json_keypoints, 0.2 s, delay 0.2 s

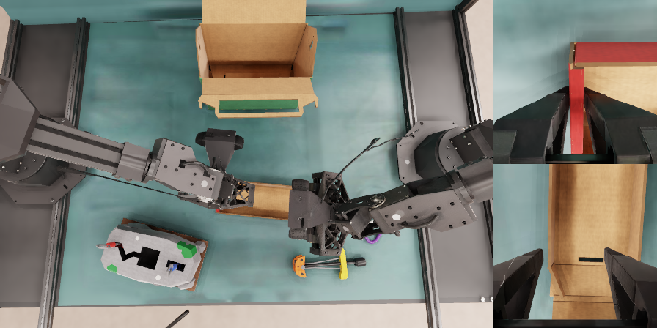R -120 -121 70, 4 40 -92, 100 -7 1, 45. L -82 58 19, 0 -2 -100, -10 -100 2, 8. Camera -137 12 681, 19 -2 -98, 0 -100 2
{"right": {"points": [-124.6, -168.6, 179.7, -152.3, -118.6, 69.2, -87.4, -123.1, 70.1]}, "left": {"points": [-83.1, 59.4, 139.1, -83.9, 43.7, 19.3, -81.1, 71.3, 18.9]}}

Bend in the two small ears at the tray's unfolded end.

{"right": {"points": [-110.9, -173.5, 197.0, -152.2, -140.1, 80.6, -63.9, -148.6, 80.6]}, "left": {"points": [-84.5, 63.7, 136.1, -84.5, 54.5, 16.0, -82.6, 74.4, 16.2]}}
